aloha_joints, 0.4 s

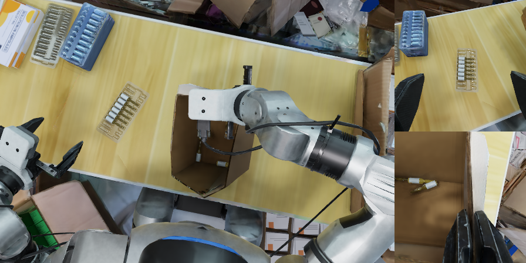R joints -111 -50 89 -18 64 47 26, 283 1 212, 22 38 -90, 95 15 29, 3. L joints 22 40 72 -48 -18 73 -82, 162 280 215, 76 -33 -57, -36 -93 6, 82. Camera 154 24 866, 9 1 -100, 18 -98 0
[0.391, 0.692, 1.264, -0.837, -0.306, 1.278, -1.426, 1.00, -1.938, -0.875, 1.549, -0.312, 1.126, 0.814, 0.458, 0.04]

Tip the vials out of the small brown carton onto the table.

[0.391, 0.692, 1.264, -0.837, -0.306, 1.278, -1.426, 1.00, -2.019, -0.813, 1.598, -0.380, 0.943, 0.732, 0.567, 0.00]
